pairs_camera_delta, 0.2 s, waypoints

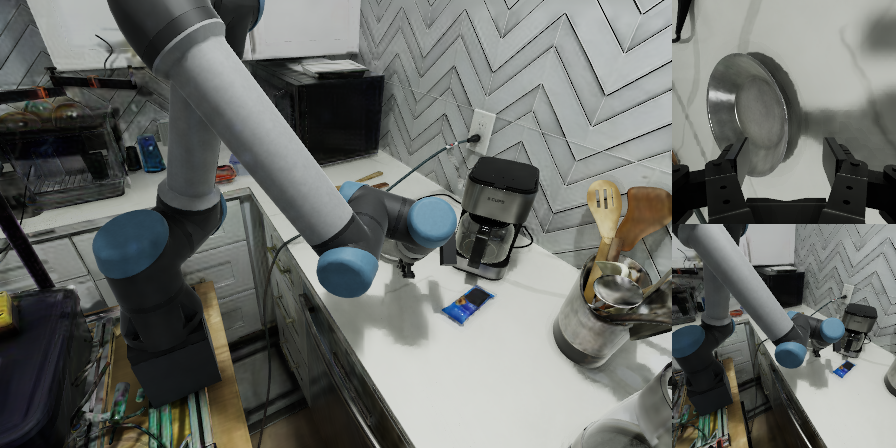R 157 71 793, 2 26 96, -5 96 -26, 50. Camera 570, 1 -83 -56

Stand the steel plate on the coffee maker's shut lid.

position x=+0 y=+0 z=+0 rotation rx=+0.0 ry=+0.0 rz=-0.2 grip=-3
